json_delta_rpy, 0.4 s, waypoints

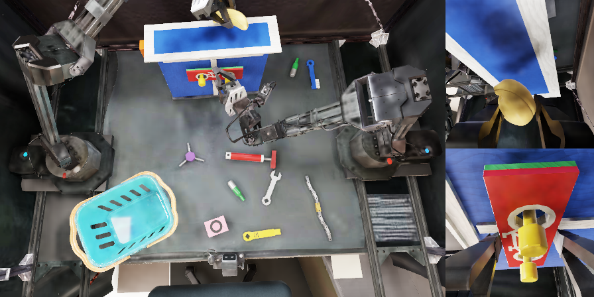R 205 17 171, 90 43 0, 0 0 -100, 50. L 287 -26 296, -21 -60 -77, 95 -30 -2, 30. Camera -182 14 814, 25 -1 -97, -5 -100 -1

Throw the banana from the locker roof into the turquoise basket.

{"right": {"position": {"x": -5.3, "y": 1.5, "z": 0.1}, "rotation": {"roll": 0.1, "pitch": -0.1, "yaw": 0.4}, "grip": 0.60}, "left": {"position": {"x": 1.5, "y": 0.0, "z": 6.4}, "rotation": {"roll": -0.8, "pitch": -0.3, "yaw": 0.6}, "grip": 0.31}}
